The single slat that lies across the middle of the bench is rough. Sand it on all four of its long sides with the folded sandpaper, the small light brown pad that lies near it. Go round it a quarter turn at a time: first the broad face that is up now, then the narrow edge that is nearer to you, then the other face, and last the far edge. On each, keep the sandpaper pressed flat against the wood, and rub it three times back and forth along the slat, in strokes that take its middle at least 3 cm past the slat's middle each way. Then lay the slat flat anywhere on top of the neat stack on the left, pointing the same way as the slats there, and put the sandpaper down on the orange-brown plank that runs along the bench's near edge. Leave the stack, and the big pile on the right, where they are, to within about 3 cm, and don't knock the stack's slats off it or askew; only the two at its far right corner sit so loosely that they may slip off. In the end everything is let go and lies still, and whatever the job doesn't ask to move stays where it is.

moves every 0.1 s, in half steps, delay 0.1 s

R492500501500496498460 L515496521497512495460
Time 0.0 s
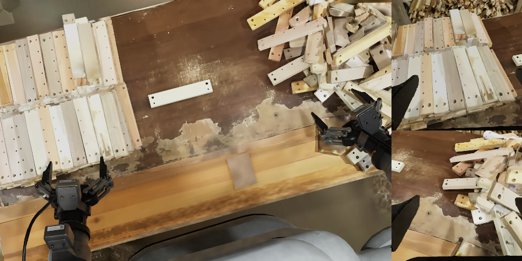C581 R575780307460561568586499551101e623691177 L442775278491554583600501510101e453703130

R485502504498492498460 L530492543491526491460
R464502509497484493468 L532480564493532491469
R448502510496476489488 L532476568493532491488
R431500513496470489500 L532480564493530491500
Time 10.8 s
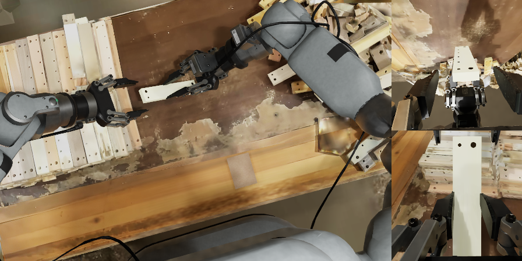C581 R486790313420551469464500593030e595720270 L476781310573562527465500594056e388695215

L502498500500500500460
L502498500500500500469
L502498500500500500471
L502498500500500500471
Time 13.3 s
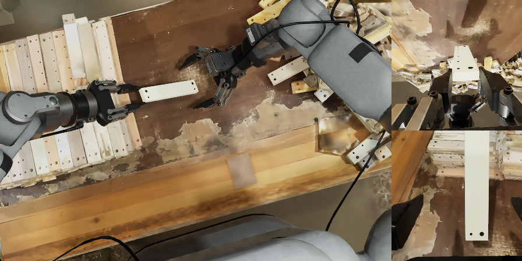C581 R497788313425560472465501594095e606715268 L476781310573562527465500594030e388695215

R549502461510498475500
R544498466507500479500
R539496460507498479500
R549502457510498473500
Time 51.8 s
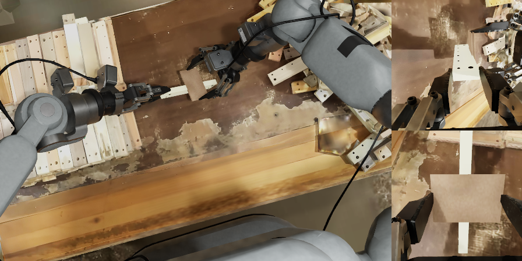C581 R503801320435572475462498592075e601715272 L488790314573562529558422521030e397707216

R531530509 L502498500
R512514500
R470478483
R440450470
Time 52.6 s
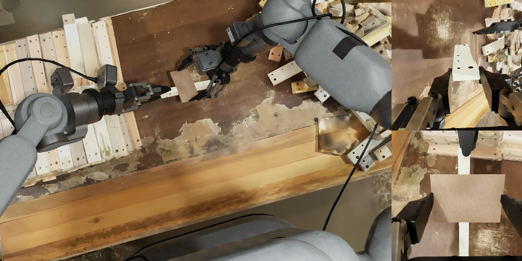C581 R495793317436573475463499593075e602715272 L488790314573562529558421521030e397707216

R520520501
R543540511
R554552517
R558554517
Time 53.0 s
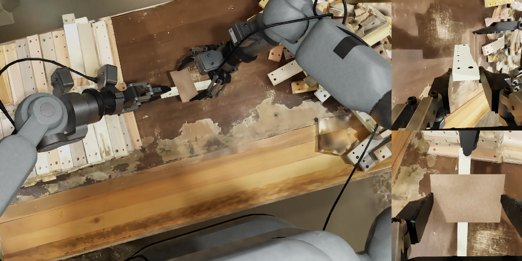C581 R498796318435572475462497592075e601715272 L488790314573562529558421521030e397707216

R558554517
R552550516
R531532507
R512514498
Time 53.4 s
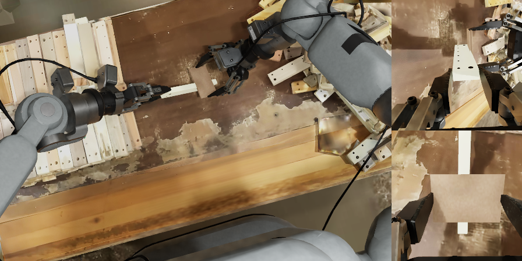C581 R507804322435572475462498593075e601715273 L488790314573562529558421521030e397707216

R473478482
R442452469
R417434461
R415432458
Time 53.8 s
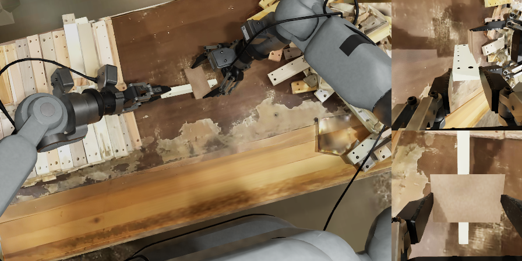C581 R502799320436573475464500593075e601715272 L488790314573562529558421521030e397707216

R448458470
R476484482
R520522501
R543542511
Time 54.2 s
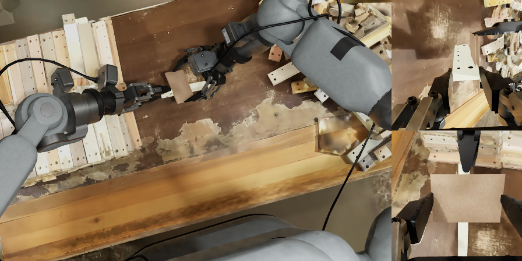C581 R494792316435572475462498592075e601715272 L488789314573562529558421521030e397707216

R554552515
R558552515
R558554517
R554552517
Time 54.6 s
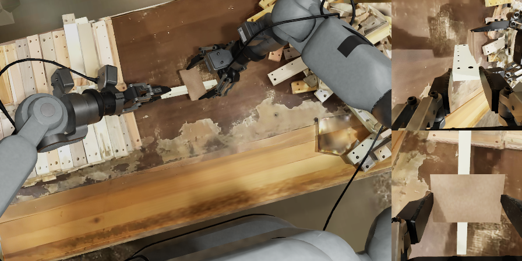C581 R503800320435572475462498592075e601715272 L488790314573562529558422521030e397707216

R531532507
R512514498
R473478482
R442452469
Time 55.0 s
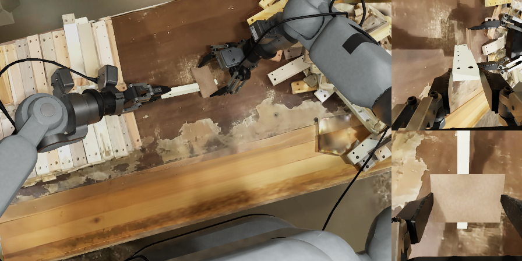C581 R508805322436573475463499593075e601715273 L488790314573562529558421521030e397707216

R417432461
R415430460
R448458472
R478484484
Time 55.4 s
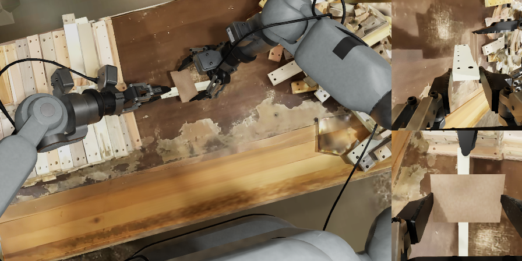C581 R495794317436573475463499593075e602715272 L488790314573562529558421521030e397707216

R522490503500500498490
R543482513501500496490
R538484514
R528486515 L496504499
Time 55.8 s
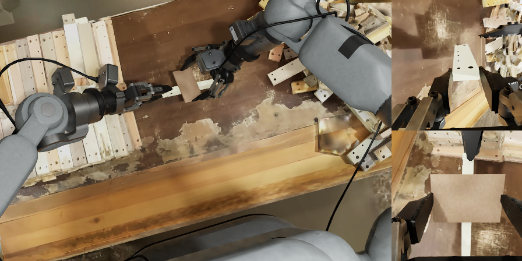C581 R499791317437574475462499593075e604713272 L488789314574561529558421521030e397707216

R527488510 L496504499
R530490515 L496504499
R524492512e517480507 L498502500
R521494509e517480509
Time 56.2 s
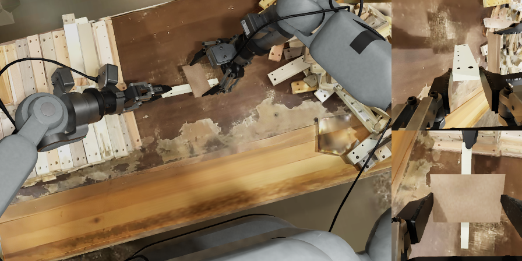C581 R504789319437573475462499593075e607711272 L488789314573561529558421521030e397707216

R519496507
R515496506
R515496506
R515496506
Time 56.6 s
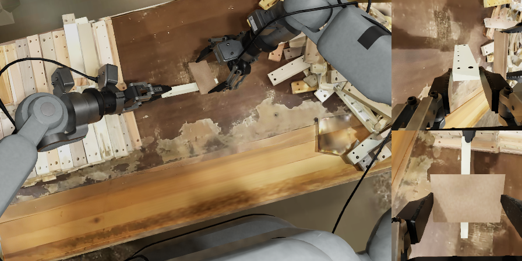C581 R507788320437574475462499592075e609709273 L488789314573562529558421521030e397707216

R513496506
R507496505
R504498503
hold
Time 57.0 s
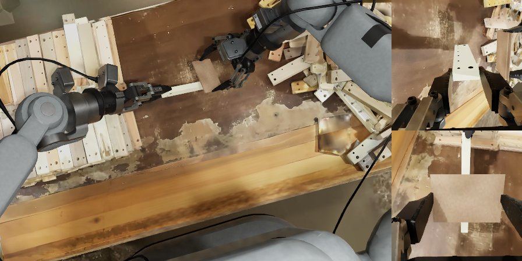C581 R509787321437574475462499592075e610708273 L488789314573562529558421521030e397707215

hold
R512492500 L495484493502500502490
R521484497 L490466484505498507490
R533474495 L483444477510496512490
R538468488500498498490 L487436466512496514490e451440464
R544468489 L487432464512496514490e451436466
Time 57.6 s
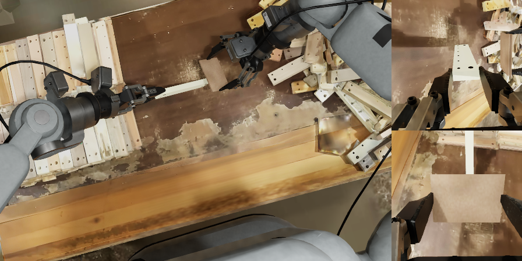C581 R514784321437574475462499593075e614706272 L484782312568565534563425520030e392702211

R524478492 L498456473507500509490
R523490481503500496490e532472491 L491462470509498509490
R527492468503500494490e541464486 L473458463512494516490
R538492462504498490490 L469452451513494518490
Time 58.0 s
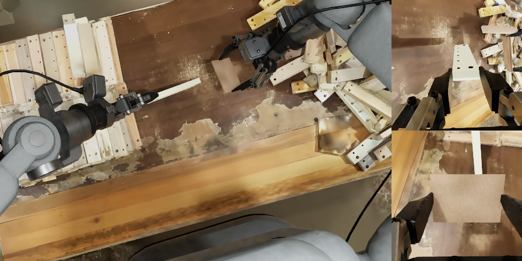C581 R521780319439575476462499593075e621701269 L480773307560569541569430517030e385693205

R524506447506498487490 L473454451515494519490
R516524434507498481490 L466464448515494521490
R509526429505496483490 L471470451513494518490
R505526430507496483490 L471482455513494518490
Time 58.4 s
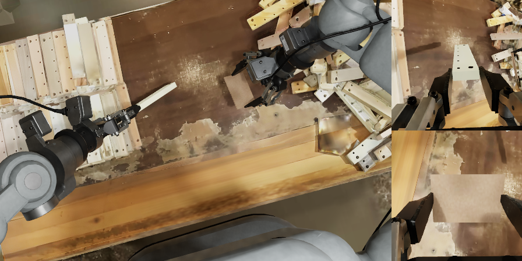C581 R526783309448583480462499593075e628695265 L471765299546572552578439514030e380682194

R509530433509496481490 L469492455513494518490
R504532424507496481490 L465496454511494518490
R506532426507496481490 L464500456511494520490
R506532424507496481490 L462502462513492520490
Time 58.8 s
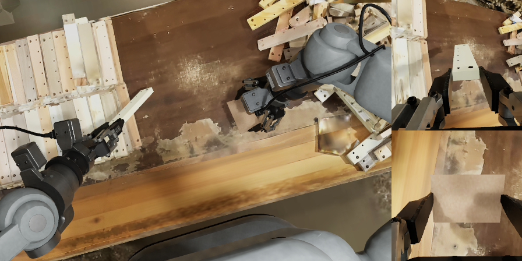C581 R529790297461591485461499592075e631694262 L463763292533571562586450512030e378673186

R508532426505498481490 L464504460513492518490
R506532424505498481490 L463510464511492518490
R504532426507496481490e491528482 L461514467511492520490
R502532423507496481490e487534480 L460516471513492520490
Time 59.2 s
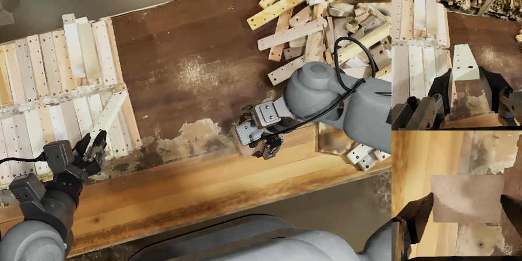C581 R532797285476597490460499592075e630696259 L454763287518568571592463512030e378669182

R502536425505498483490 L458520473513492520490
R503542430504498485490 L451526474513492520490
R505540442504498486490 L457526477511492518490
R502548450500500490490 L453536478511492522490
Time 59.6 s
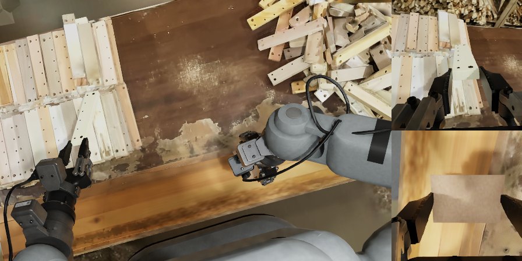C581 R533805273489599496458499591075e627704253 L444765283504561579596476514030e379670181

R499558465499502492490e473550441 L446540483516490525490
R505546481e481534456 L462536486510492516490e514538486
R502530486 L472550483509492518490e523556485
R504526499 L469556491516490525490
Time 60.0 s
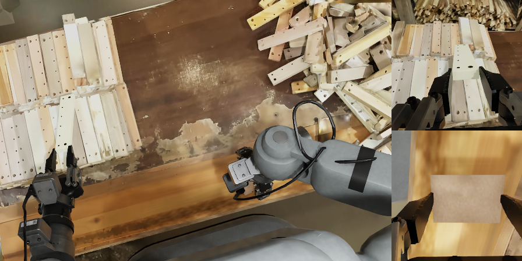C581 R533814267494600496458501591075e622714242 L435771282490552585598489518030e381677180

R502518500e489516468 L480554487510494516490
R502508498e490516462 L492560487504496511490
R499502496 L499564492508496511490
L504552488503496507490e535552483
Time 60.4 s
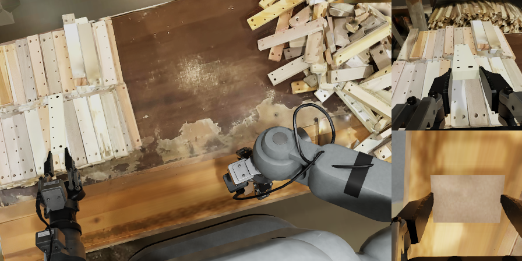C581 R533817267494600496458501591075e620717237 L432780281481542589598498522030e386690179

Re494510473 L501550482e526532478
Re491512466 L500544486
R499500496 L502538486
R502500500 L502534486
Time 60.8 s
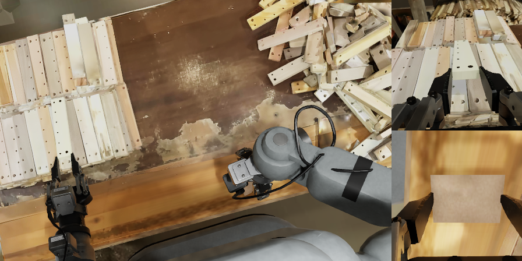C581 R533817267494600496459501591075e619718234 L432789279479541589597500523031e392698177

L504534486
Re487512464 L504534485e521518481
Re484516459 L504530486e520516477
R499500494 L502524488
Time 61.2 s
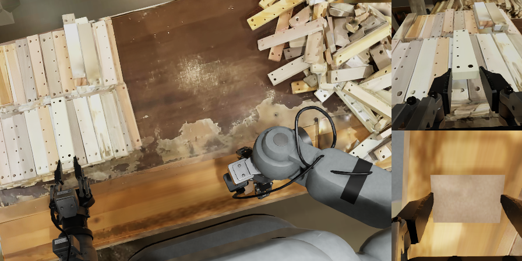C581 R533817267494600496458501591075e618719232 L432795278479541589597500523031e395701175

R504500501 L502516490
L501516492
Re489510470 L501516492
Re485512467 L501518492e517510480
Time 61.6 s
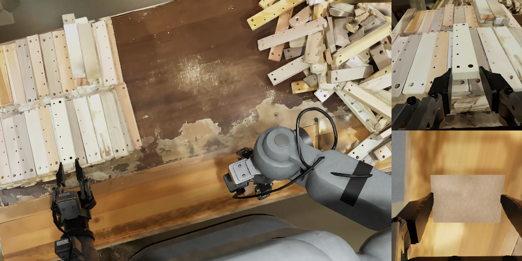C581 R534817267494600496458501591075e617720229 L432798277479541589597500523030e397703174

L501518492e518510476
L501514492
L501508494
L501504494
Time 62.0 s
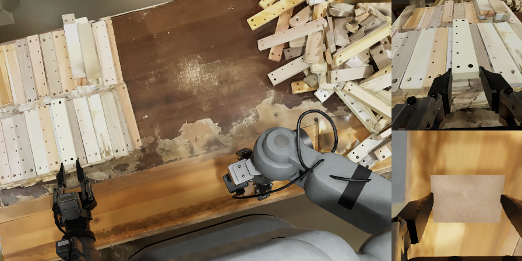C581 R534817267494600496459501591075e616721226 L433800277479541589597500523031e399704172

L501504494
L503504494
L503504494
L503502496
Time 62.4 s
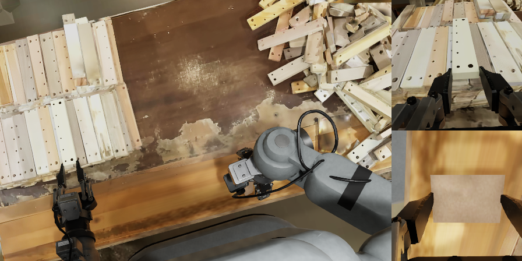C581 R534817267494600496459501591075e615721226 L433800277479541589597500523030e399704171

hold
hold
hold
R500500500500500500518 L500500500500500500521
R500500500500500500518 L500500500500500500521
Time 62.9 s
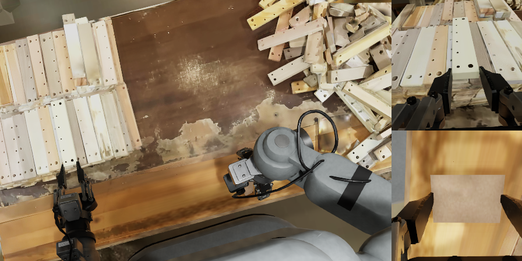C581 R534817267494600496459501591075e615721226 L433800276479541588597500523031e399704171

R500500500500500500516 L500500500500500500518
R500500500500500500506 L500500502500500500506
hold
hold
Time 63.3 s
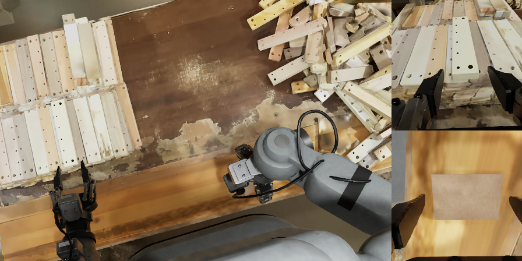C581 R534817267494600496459501591092e616721226 L433800276479542588597500523050e399704171

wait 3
R500484500 L502490486
R502468500 L506482473
R505438505 L512460449
R507418507 L518440434
R502426510e514488500 L519446442e490456458
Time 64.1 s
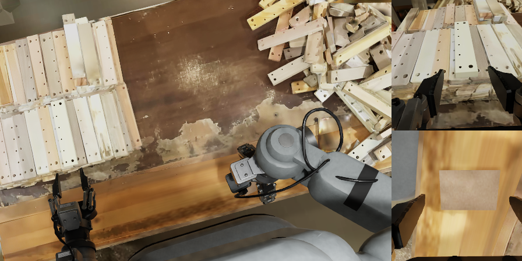C581 R535808266495600495459502591092e618720227 L433794270478541589597501524050e397700168

R498446510e507494497 L517460458e498468461
R498474502 L503478478
R500492502 L499492492
hold
